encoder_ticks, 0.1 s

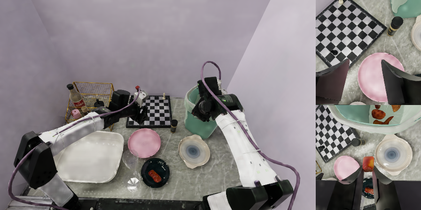R joints 12 83 98 -67 16 43, 339 -252 300, 65 -15 -75, -49 -83 -26, 16. L joints -33 97 80 -12 10 9, 408 19 217, 63 -61 -49, -71 -70 -5, 64. Camera -99 -64 803, 70 0 -71, 3 -100 2
2190,2995,3167,1289,2233,2538,16,1675,3157,2954,1908,2158,2150,64

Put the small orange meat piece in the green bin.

2129,3031,3255,1301,2194,2488,0,1633,3243,3034,1905,2128,2122,65
